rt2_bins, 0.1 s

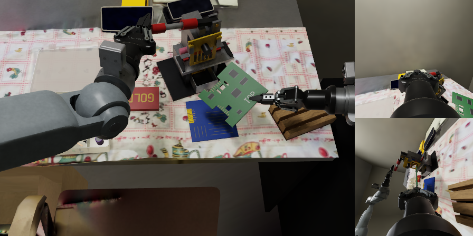R 557 -211 120, 25 93 -28, 15 -32 -94, 4. L 706 38 275, 94 -30 -17, -31 -95 0, 2. Camera 111 13 876, 47 -3 -88, -7 -100 0

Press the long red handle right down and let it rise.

0 126 125 130 116 125 137 255 128 128 128 128 128 128 247
